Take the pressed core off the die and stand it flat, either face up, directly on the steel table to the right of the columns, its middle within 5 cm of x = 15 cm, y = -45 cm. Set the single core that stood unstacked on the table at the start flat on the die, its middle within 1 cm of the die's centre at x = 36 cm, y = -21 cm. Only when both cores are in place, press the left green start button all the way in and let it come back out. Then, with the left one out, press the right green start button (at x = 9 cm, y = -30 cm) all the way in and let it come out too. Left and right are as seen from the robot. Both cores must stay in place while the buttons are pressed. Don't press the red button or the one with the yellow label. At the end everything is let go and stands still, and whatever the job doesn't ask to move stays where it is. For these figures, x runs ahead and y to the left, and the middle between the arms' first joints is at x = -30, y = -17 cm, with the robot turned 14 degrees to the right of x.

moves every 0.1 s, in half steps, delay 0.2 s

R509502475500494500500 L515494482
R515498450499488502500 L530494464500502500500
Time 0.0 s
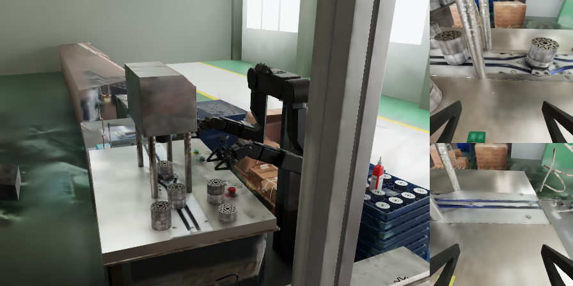C520 R461673763411534470468498595099e567686811 L499672651412534467464500593099e612686681

R524498426499484504500 L543488443
R529500417499482504500 L551492433496502499500
R529502417497482501500 L549492439
R518504449500488500500 L534496459
R516506448500488500500 L531498460496502499500
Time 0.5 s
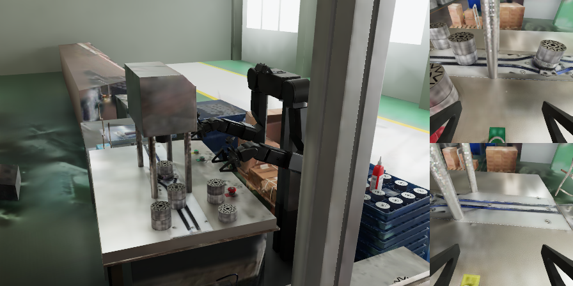C520 R465673751413532461459499591099e568687808 L506670642411533469466498594099e618684675

R520506437499486502500 L534498453
R527506416499482502500 L547504427496500499500
R519504439500486500500 L534506446
R512502443499486502500 L530520451500500494500
R507498432499486504500 L532518446501504496500
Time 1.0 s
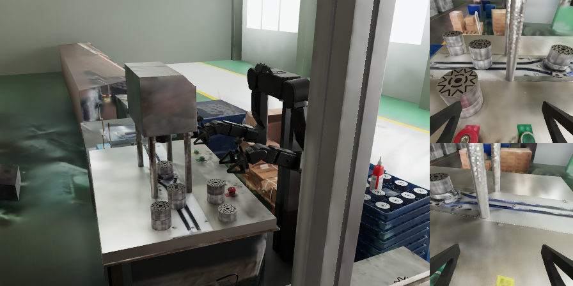C520 R470674737418531452449500586099e568687804 L513667630409529469468499595099e627680666

R510498412499482502500e461500478 L542518422
R506494434499486502500e464498487 L533518442499498496500
R500496439499486504500 L527522448501500496500
R494500434499486504500 L528522444501504498500
R494502415499482502500 L537526420
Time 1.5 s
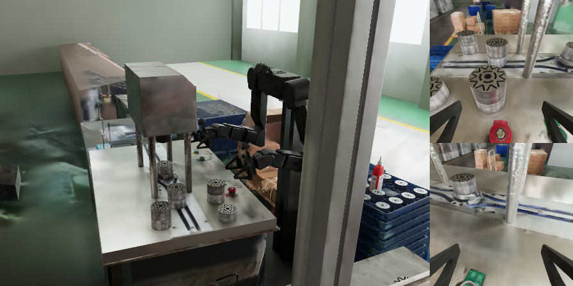C520 R473675723423530443440500580099e563688799 L519668619408528471470499595099e633674659

R495494435497488501500 L530524439
R491496435497488501500e449492482 L524528445501500496500
R487500430499486502500e436488482 L524528443
R479498416503482503500 L533534418501500496500
R480498448501490503500 L527526442
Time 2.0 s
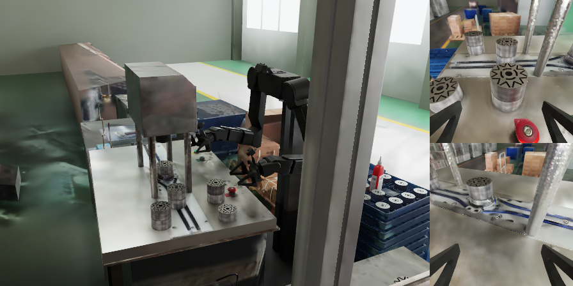C520 R472676708430528435432501574099e556687794 L523670607407526474473500596099e637669653

R478504448499490502500 L526532444502498494500
R478502431498488499500 L523528442
R471498426500488500500e429476466 L527528429501498496500
R469490432499488502500e427472472 L525524430
R471500445503490503500 L519520439503500499500
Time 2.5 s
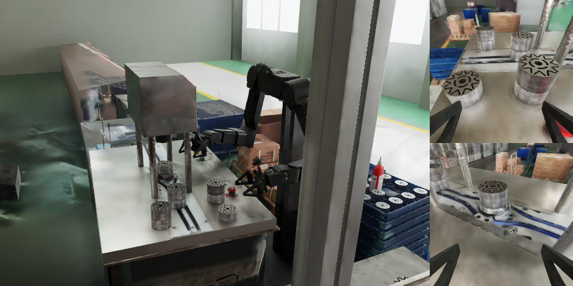C520 R467677694435527429426501567099e545684788 L528676594407526476475501597099e639664646

R468508459502494501500 L517518447
R484504473 L513512464
R489498471500494500500e465482492 L509512474
R490492469499494502500e460480494 L508510477
R482492472502494505500 L510510472501500498500
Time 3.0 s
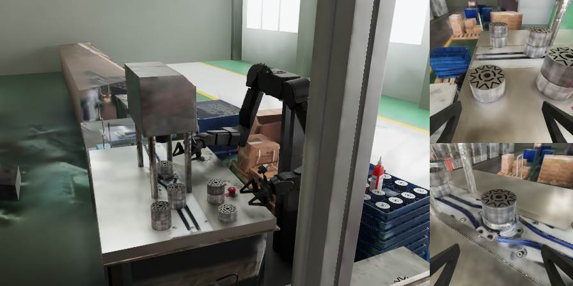C520 R461677685439527425423502563099e534680783 L532678583407526476475500597099e638659640

R477496486 L509508475
R484504490 L507510481
R488500487502496501500 L506510483
R489494483e468482499 L506508483501502498500
R485490482e464480500 L507508481
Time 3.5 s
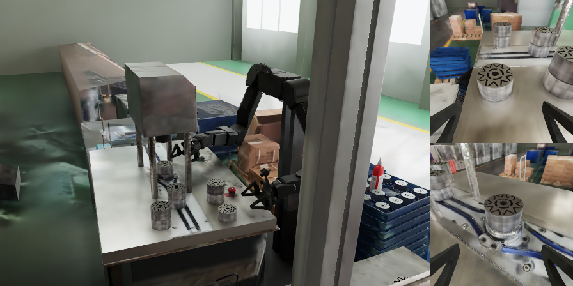C520 R459677680441527424421502562099e529677781 L533680579406525476475499597099e637658638

R488494485504496506500 L507508481
R489498496 L504508489
R491502501 L502506494
R493498502 L501502496
R494496500 L501502496
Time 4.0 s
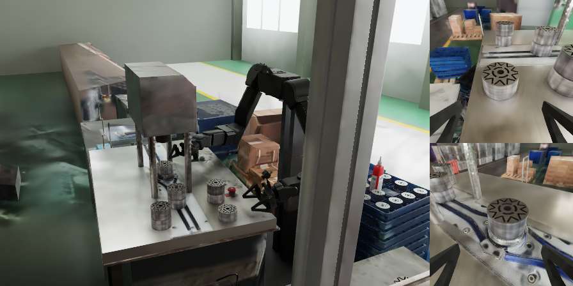C520 R458676677442526423420502560099e525675780 L534681576406525476475499597099e636656636

R494494500 L501502496
R494494500
R496496501
hold
hold
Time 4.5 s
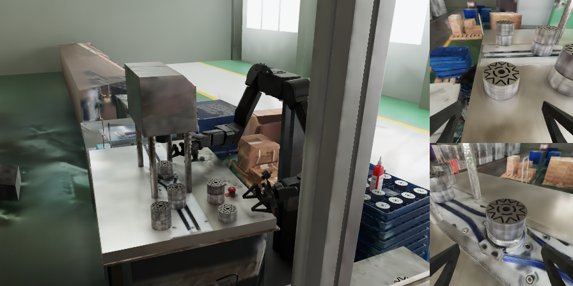C520 R457676677442526423420500560099e524674780 L534681576406526477476499597099e636656636

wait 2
R490502492 L486504497
R481504483 L473508493
R471504468 L459514490
R470506460 L453518488
R477506452 L453524488
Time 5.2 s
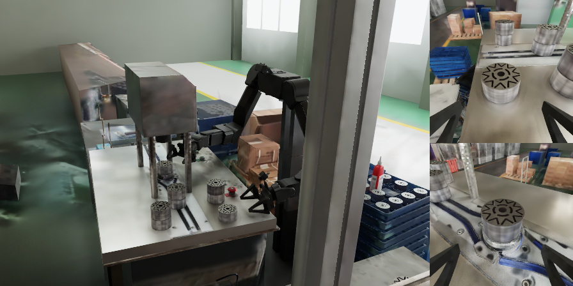C520 R454677676442526423420499560099e522673779 L531681575406526477476500597099e633656635

R479508457e468468465 L457524491
R488508473e474476482 L474520495
R489508477 L477520498
R488506479 L475522500
R491506478 L473518503
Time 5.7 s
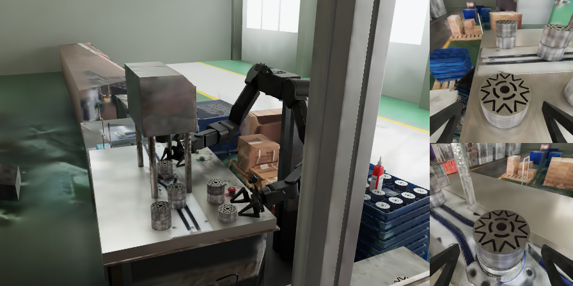C520 R448678669442526423420499560099e515666773 L521683571406526477476501597099e623656631

R497498473 L477516505
R500498475 L483518507
R497500478e482480485 L481516506
R500498481e482480490 L483516507
R498498482 L483516507
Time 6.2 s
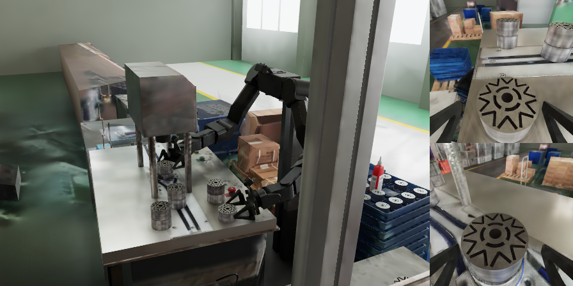C520 R444680666442526423420500560099e512663770 L517685570406526476476501597099e618656630

R494500487 L483516507
R496506488 L485514507
R502500488 L488512509
R507494486 L494512511
R510492484 L494512511
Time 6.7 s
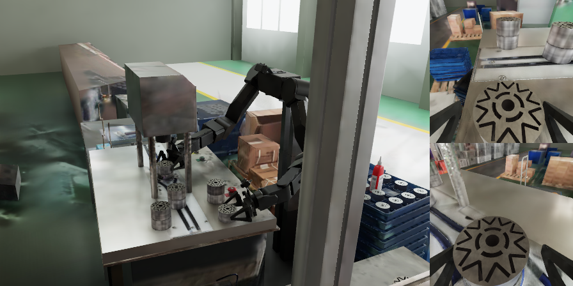C520 R442680665442527423420499560099e509660768 L514686569406526476476501597099e615656629

R510492484 L494510511
R510492484 L494510511
R509492486 L495508509
R508494490 L499504504
R501496496
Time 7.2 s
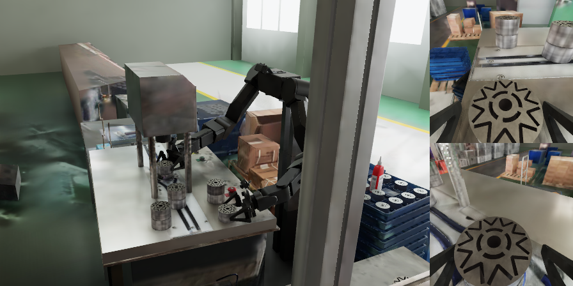C520 R443680664442527423420499560099e509660767 L514687570406526477476500597099e614656629

hold
hold
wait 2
R501500498498500499460 L500500500500500500460
R500500500498500499460 L500500500500500500460
R499502502500500500460 L500500500500500500460
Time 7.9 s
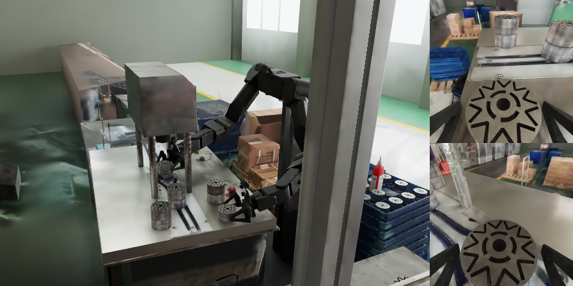C520 R443680663442526423420500560093e509659767 L513688570406526477476500597092e614656629

R499502502500500500460 L500500500498500499460
R499502502500500500460 L500500500498500499460
R499502502500500500460 L500500500500500500460
R501496503 L502488501
R502488505 L504474501
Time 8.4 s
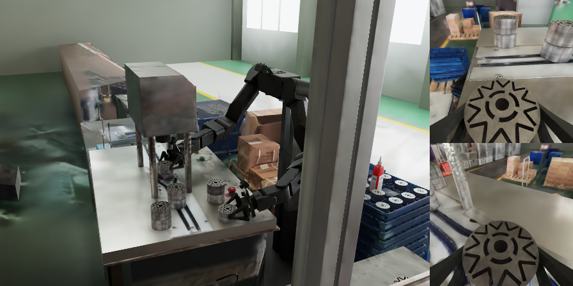C520 R443679662442526422420500560075e509659767 L513688570406526477476500597074e615657629

R504476508 L506448502
R507464509 L510424501
R506466506 L502430501495502509490
R506450506492500504490e491498520 L498408495492502512490
R507434505492500504490e486494521 L497378490492500512490
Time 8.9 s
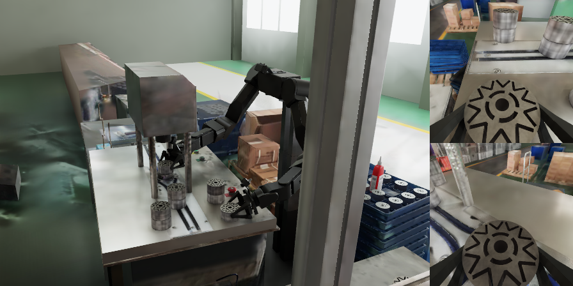C520 R444679663443530423420500559075e509660768 L516687572408532478476497597074e618657631

R507422505494496511490 L498360489488502515490
R507410498490498511490 L495350485485502518490
R508414490488498511490 L494374481486500516490
R512418479485494512490 L495404485486502516490
R509430480486494510490 L494428487489502513490
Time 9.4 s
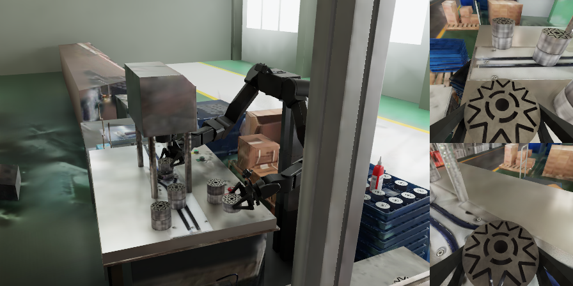C520 R444678668442534426421500562075e508660772 L517677573408534478476496597074e621657631

R506434483488496511490 L496434488490500511490
R506434483488498511490 L495434485490500511490
R506434483488496511490 L494434487490502511490
R505444485488496509490 L494438487492500510490
R499462491494498506490 L495452490495500509490
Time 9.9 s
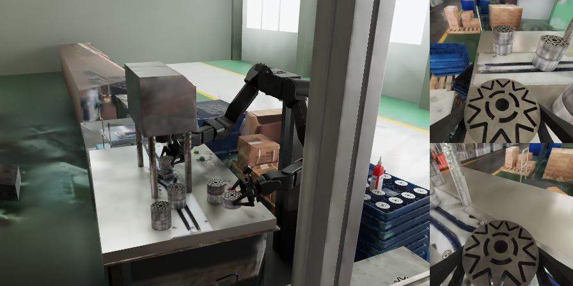C520 R445674667443532425421500561075e508660772 L517674573408531478476498597074e622656631

R495476496 L494474498496500505490
R494480498 L498494499
R494482498
R496486499
R496494499
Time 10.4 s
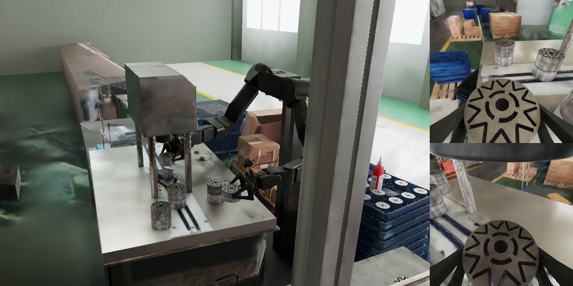C520 R446670666443528423419500559075e508660772 L517666571406527477476500597074e622655630

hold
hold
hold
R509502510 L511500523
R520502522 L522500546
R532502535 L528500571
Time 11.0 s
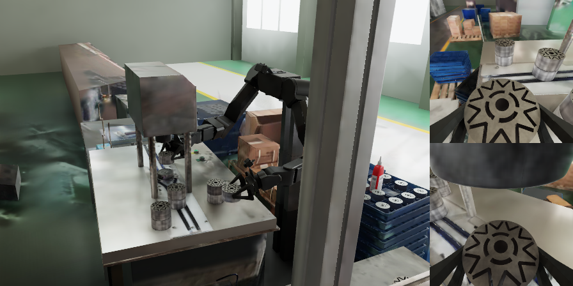C520 R445668666443527423420500559075e507660772 L517666571407527476476500597074e623655630

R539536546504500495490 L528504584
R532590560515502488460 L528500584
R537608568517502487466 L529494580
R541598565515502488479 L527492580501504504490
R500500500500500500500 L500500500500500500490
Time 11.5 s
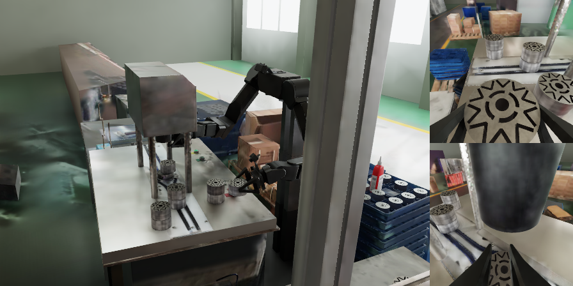C520 R451655669443518420418500558012e508662777 L524666586407528476475500597074e632661639

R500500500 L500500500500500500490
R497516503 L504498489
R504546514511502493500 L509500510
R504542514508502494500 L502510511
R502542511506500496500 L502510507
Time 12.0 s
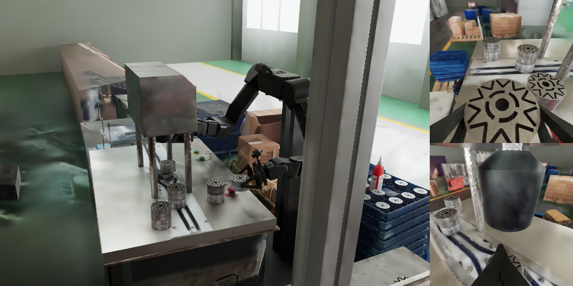C520 R453651671443514419418500557000e509663779 L526664589407526475475501597074e635662642

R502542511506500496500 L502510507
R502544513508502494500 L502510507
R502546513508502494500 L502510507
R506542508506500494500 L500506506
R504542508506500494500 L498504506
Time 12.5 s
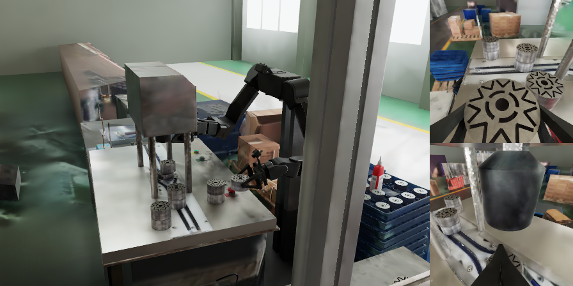C520 R453651672443514419418500557000e509663780 L526665590407527476475501597074e636662642

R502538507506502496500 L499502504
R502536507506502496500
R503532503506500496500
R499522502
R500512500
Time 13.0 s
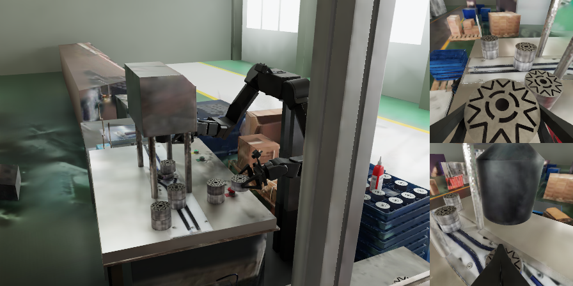C520 R453653672443515419418501558000e510664780 L526665590407527476475500597074e636663643

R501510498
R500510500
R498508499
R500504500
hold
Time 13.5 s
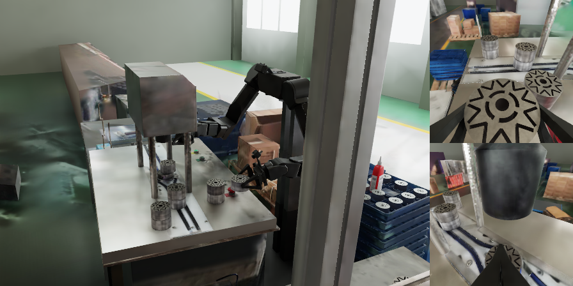C520 R453654673443516419418500558000e510664781 L526665590407527476475500597074e636663643

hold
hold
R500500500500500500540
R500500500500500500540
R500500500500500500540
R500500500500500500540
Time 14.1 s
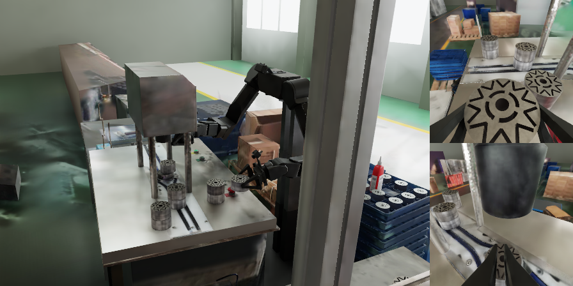C520 R453654673443517420418500558019e510664781 L526665590407527476475500597074e636663643

R500500500500500500540
R500500500500500500540
R500500500500500500527
R500500500500500500513
hold
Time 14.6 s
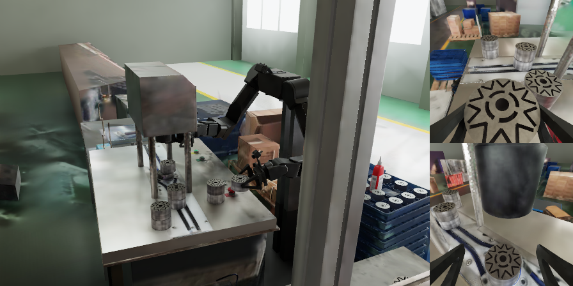C520 R453654673443517420418500558092e510664781 L526665590407527476475500597074e636663643

hold
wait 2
R497512497
R493526491501500498500
R488546487504502495500
R486552485506502496500
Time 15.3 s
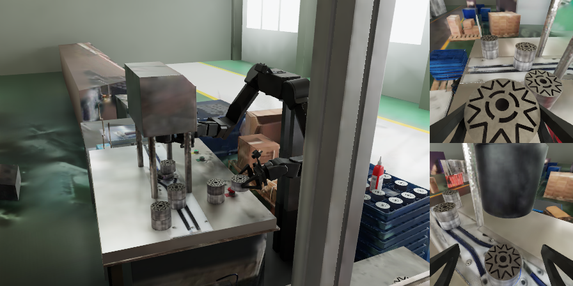C520 R453655673443516419418500558099e510664781 L526665590407527476475500597074e636663643

R489550477504500495500
R490548475504500495500
R485542476
R486536478503502497500
R490516481
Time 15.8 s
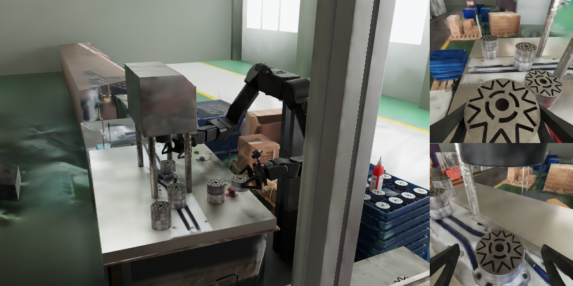C520 R450669670443522421419501559099e511664778 L526665590407527476475500597074e636663643

R490504481
R488498481499500502500e480478484
R488498481e478476484
R487492483
R482490490
